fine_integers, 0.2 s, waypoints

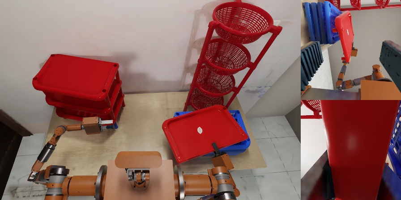R 272 -459 330, 94 31 17, 16 6 -99, 20. L 384 204 408, 15 -98 -11, 0 -11 99, 63. Camera -127 -26 1444, 56 -2 -83, -1 -100 2
27197,-45946,33008,-11966,8690,-10256,1962,38426,20410,40806,16785,1117,1240,6257

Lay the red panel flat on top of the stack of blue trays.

28776,-50137,31542,-11110,9803,-11988,0,38427,20411,40804,16785,1121,1237,6243
